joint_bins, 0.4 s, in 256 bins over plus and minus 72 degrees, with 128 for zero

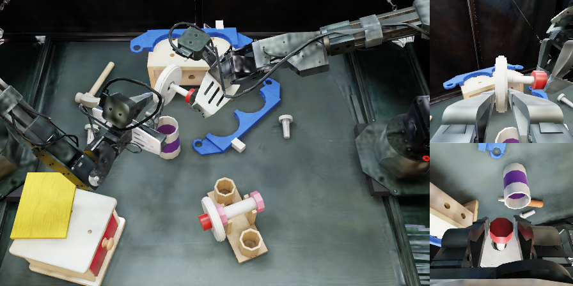R joints 0 2 15 -24 42 45, 48 2 187, 27 51 -81, -87 49 1, 29. L joints -27 13 38 -90 -88 43, 49 86 191, 87 -50 -4, -50 -87 -7, 16. Camera -500 -11 857, 55 -3 -84, -2 -100 2

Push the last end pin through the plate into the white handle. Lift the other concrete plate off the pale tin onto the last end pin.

128 129 128 128 128 128 65 128 128 128 128 128 128 0
